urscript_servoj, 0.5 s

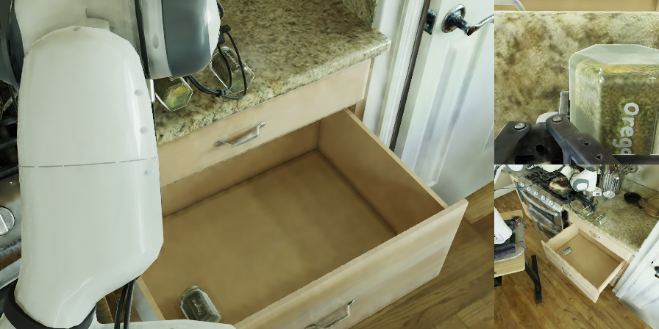R joints 4 44 -2 -88 2 133 -29, 711 25 41, 0 -1 -100, -50 87 -1, 66. Camera -213 -115 852, 67 -1 -74, -1 -100 0
servoj([0.0624, 0.7744, -0.0302, -1.5296, 0.0377, 2.3154, -0.5051])
rq_move(63)

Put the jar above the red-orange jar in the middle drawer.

servoj([0.0171, 0.5452, -0.0436, -1.8643, 0.0475, 2.4150, -0.5744])
rq_move(180)
